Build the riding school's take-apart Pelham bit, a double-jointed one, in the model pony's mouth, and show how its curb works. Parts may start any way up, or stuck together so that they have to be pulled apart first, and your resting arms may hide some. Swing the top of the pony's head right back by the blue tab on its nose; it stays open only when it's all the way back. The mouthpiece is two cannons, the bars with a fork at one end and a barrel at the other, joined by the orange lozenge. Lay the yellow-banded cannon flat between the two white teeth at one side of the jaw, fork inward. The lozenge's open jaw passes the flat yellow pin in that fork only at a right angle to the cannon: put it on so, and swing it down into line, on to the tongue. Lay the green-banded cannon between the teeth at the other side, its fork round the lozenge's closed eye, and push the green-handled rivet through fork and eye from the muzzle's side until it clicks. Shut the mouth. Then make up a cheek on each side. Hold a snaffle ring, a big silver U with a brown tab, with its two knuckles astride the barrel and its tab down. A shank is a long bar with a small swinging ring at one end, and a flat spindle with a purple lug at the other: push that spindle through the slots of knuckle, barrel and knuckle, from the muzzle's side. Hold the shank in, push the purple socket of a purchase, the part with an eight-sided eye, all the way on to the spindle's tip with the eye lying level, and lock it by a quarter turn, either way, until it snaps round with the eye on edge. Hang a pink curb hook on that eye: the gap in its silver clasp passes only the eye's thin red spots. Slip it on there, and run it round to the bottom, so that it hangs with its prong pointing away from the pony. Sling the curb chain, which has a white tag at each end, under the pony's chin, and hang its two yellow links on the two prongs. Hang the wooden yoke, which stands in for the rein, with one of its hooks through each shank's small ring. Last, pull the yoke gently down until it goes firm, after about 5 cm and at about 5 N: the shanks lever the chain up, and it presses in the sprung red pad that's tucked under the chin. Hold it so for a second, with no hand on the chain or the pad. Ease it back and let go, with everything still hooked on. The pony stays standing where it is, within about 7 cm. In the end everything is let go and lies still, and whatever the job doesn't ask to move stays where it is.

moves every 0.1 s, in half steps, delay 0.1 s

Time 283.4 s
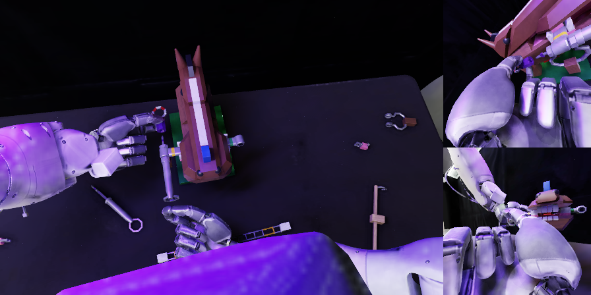C564 R478664298448424540585449513000e586638261 L472662342593499536500600503015e432572269

R498498508
R499498506
R499500504
R499500506
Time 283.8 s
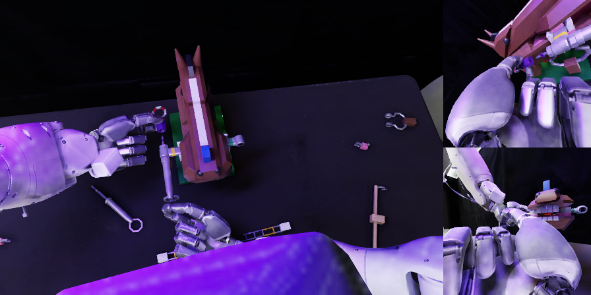C564 R478664300448424540585449513000e586638261 L472662342593499536500600503015e432572269

R498500508
R499500504
R500498502
R499498504
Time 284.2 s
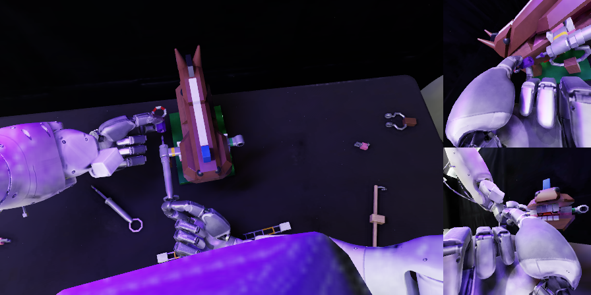C564 R477664301448424540585449513000e586638261 L472662342593499536500600503015e432572269

R499500506
R499500506
hold
hold
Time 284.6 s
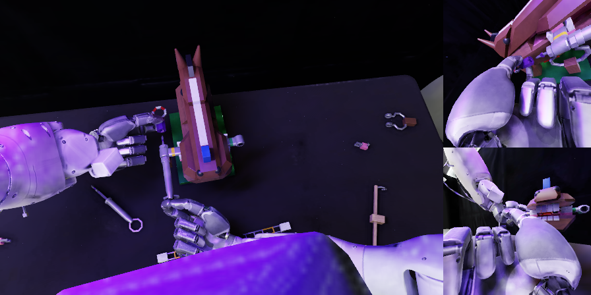C564 R477664301448424540585449513000e585638262 L472662342593499536500600503015e432572269

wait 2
L501500496
L501500494
L501500494
L501500494
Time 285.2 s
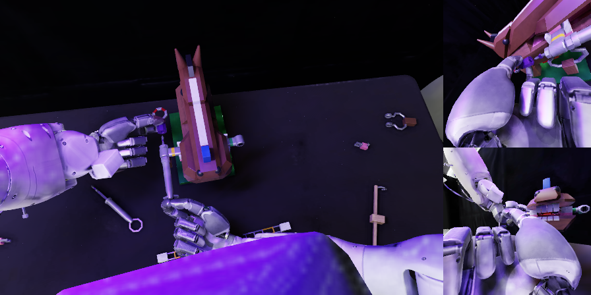C564 R477664302448424540585449513000e585638262 L472662342593499536500600503015e432572269

L499500494500500502490
L499500496
L501498496
L501500494
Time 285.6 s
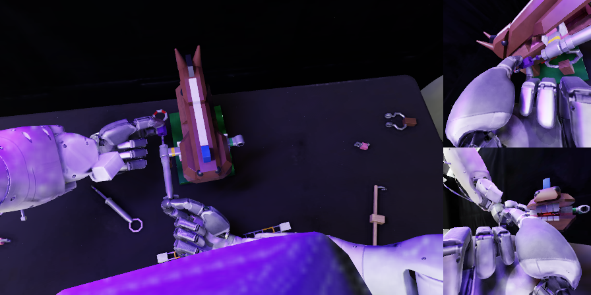C564 R477664302448424540585449513000e585638262 L472662340593500536500600503015e433571269

L499500496
L499500496
L501500494
L501500494
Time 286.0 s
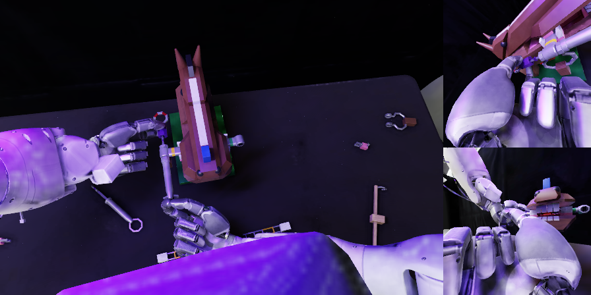C564 R477664302448424540585449513000e585638262 L473662339593500536499600503015e433570269

L499500496
L499500494
L501500494
L501500494
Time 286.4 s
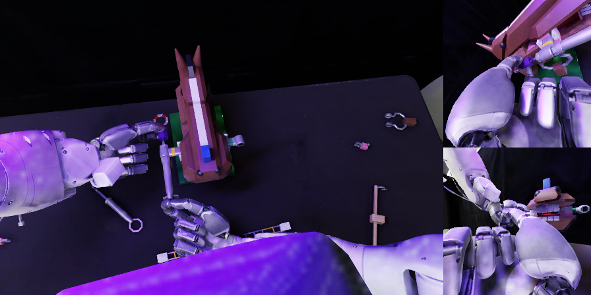C564 R477664302448424540585449513000e585638262 L473662338593500536499600503015e433569269

L499500494
L499500494
L499500494
L499500494
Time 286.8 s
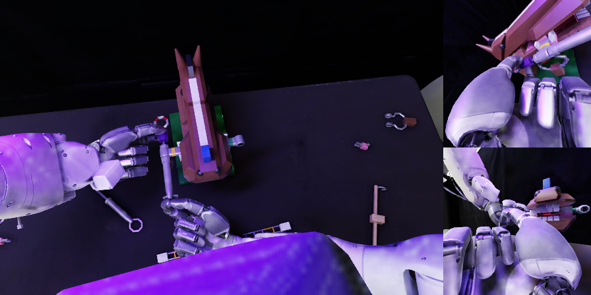C564 R477664302448424540585449513000e585638262 L473662337593500536499600503015e433569268

L502502492
L501500494
L499500494
L499500494
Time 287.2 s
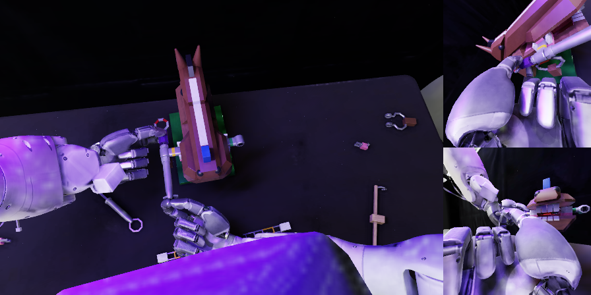C564 R477664302448424540585449513000e585638262 L473662335593500536499600503015e432568268

L501500494
L501500494
L499500494
L500500500
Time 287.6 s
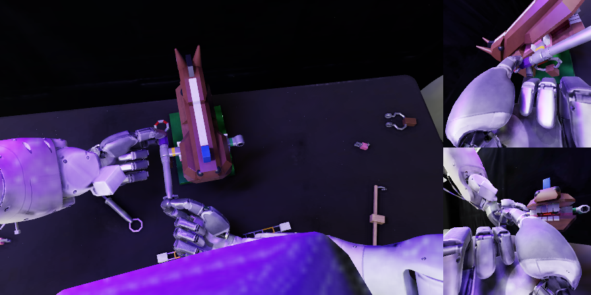C564 R477664301448424540585449513000e585638262 L473662334593500536499600503015e432567268

L500500500
hold
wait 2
R500500502 L501500496
hold
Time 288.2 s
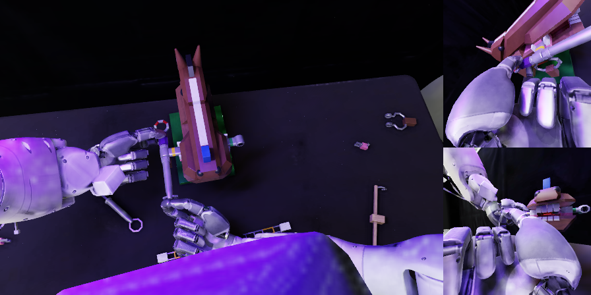C564 R477664301448424540585449513000e585638262 L473662334593500536499600503015e432567268

hold
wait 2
L500502498499500506490
L500502498497500512490
L500502498497500516490
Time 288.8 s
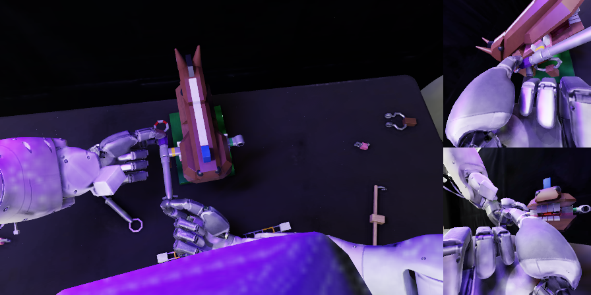C564 R477664301448424539585449513000e585638262 L473662334593501536497600503015e433566268

L500500498496500518490
L500500498495500523490
L500502498494500527490
L500502498496500530490
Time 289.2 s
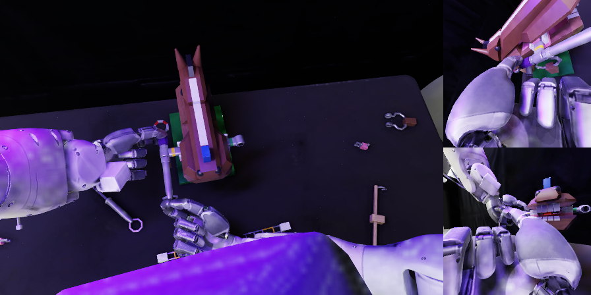C564 R477664301448424539585449513000e585638262 L473662334592516537483599500015e437561267

L500502498496500530490e514472491
L500500498494498529490e504476491
L500500498494498527490
L500502498494500527490
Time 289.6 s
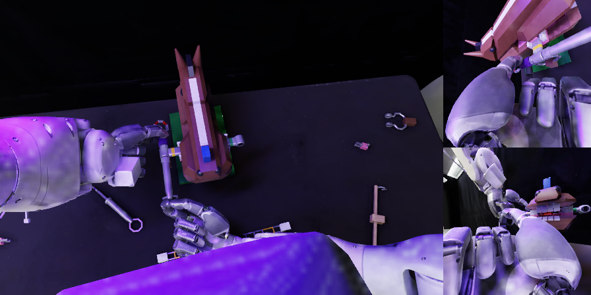C564 R477664301448424539585449513000e585638262 L473662334584540537459591496015e443554266

L500502498494500529490
L502500498494500529490e508488493
L502500498494500529490e497492495
L500500498494498527490
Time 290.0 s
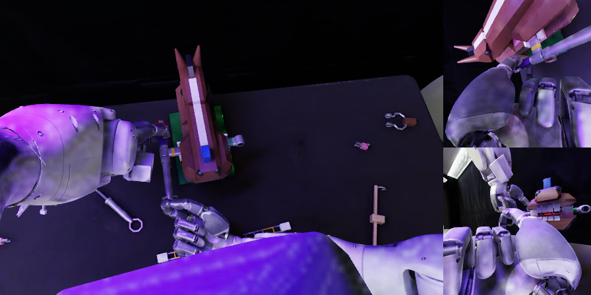C564 R477664301448424539585449514000e585638262 L473662334574557535441581493015e448551265

L500502498496498528490
L500502498496498530490e520498500
L500502498494500529490e512502503
L500502498495500513490
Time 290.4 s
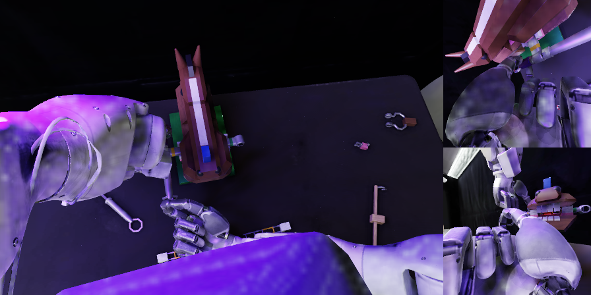C564 R477664301448424539585449514000e585638262 L473662334557575533423563489015e453550264

hold
hold
hold
L500500498500500500518
L500500498500500500518
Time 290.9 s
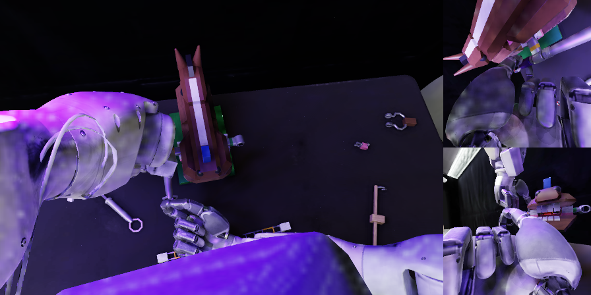C564 R477664301448424539585449513000e585638262 L473662334554578532421560489015e454550265

L500502498500498500513
hold
hold
hold
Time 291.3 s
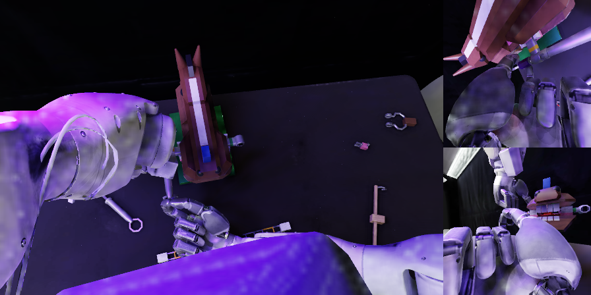C564 R477664302448424540585449513000e585638262 L473663334554578532421560488028e454550265

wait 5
R503492488
R505482477
R503490484
R501500496
hold
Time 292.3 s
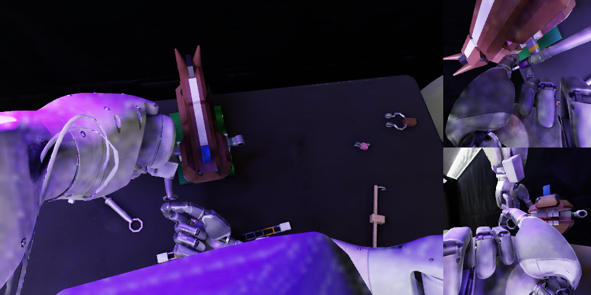C564 R478661299449424540585449513000e587637262 L473663334554578532421560488028e454550265

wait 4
L482472488
L462444477
L474462488
L494492499e478498497
